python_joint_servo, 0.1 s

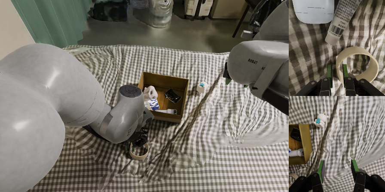R joints 0 -18 -10 -145 -6 138 11, 470 -345 279, 20 -5 -98, -27 -96 0, 58. L joints -18 18 -12 -147 4 154 -22, 334 53 17, -17 6 -98, -18 -98 -3, 23. Camera 53 3 834, 55 -2 -83, -4 -100 0
right.servo_j([0.001, -0.319, -0.170, -2.532, -0.111, 2.415, 0.190])
right.gripper.move(0.058)
left.servo_j([-0.306, 0.305, -0.212, -2.571, 0.069, 2.681, -0.387])
left.gripper.move(0.023)

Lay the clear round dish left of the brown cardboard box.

right.gripper.move(0.057)
left.servo_j([-0.329, 0.300, -0.193, -2.586, 0.101, 2.710, -0.423])
left.gripper.move(0.021)
